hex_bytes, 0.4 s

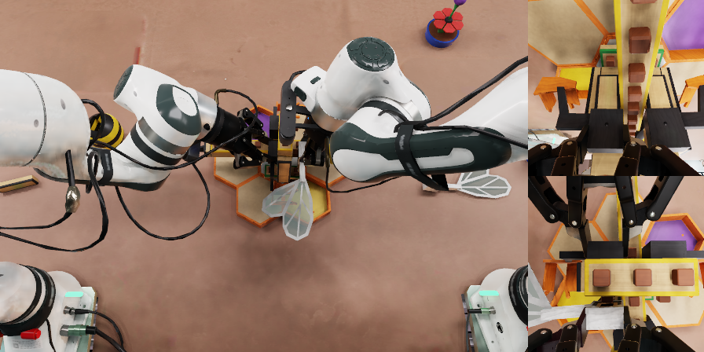R 78 868 391, -21 98 1, 4 0 100, 39. L -1 873 395, 71 71 -3, 5 0 100, 38. Camera 1042, -1 93 36, 100 2 0

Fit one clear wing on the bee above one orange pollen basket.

8067FD808800800800FFF800800800800800800FF0
